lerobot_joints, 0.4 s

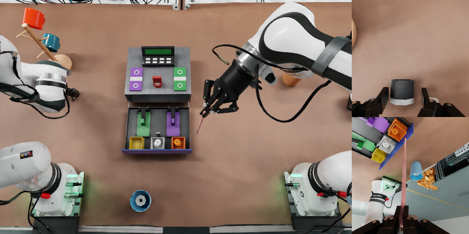R joints 10 -27 33 -138 67 102 68, 161 -61 384, -47 59 -66, -77 -63 -1, 7. L joints 17 14 -26 -151 -93 182 112, 411 534 35, 27 -12 -96, -43 -90 0, 56. Camera -99 22 1033, 36 1 -93, 0 -100 -1
{"right_j1.pos": 10.0, "right_j2.pos": -26.9, "right_j3.pos": 33.3, "right_j4.pos": -137.5, "right_j5.pos": 66.9, "right_j6.pos": 102.2, "right_j7.pos": 67.5, "right_grip.pos": 8, "left_j1.pos": 17.4, "left_j2.pos": 14.0, "left_j3.pos": -25.6, "left_j4.pos": -151.2, "left_j5.pos": -93.0, "left_j6.pos": 181.7, "left_j7.pos": 111.6, "left_grip.pos": 62}

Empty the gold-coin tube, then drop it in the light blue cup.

{"right_j1.pos": 10.0, "right_j2.pos": -26.9, "right_j3.pos": 33.3, "right_j4.pos": -137.5, "right_j5.pos": 66.9, "right_j6.pos": 102.2, "right_j7.pos": 67.5, "right_grip.pos": 0, "left_j1.pos": 18.6, "left_j2.pos": 17.7, "left_j3.pos": -26.2, "left_j4.pos": -148.9, "left_j5.pos": -94.3, "left_j6.pos": 183.4, "left_j7.pos": 114.1, "left_grip.pos": 62}
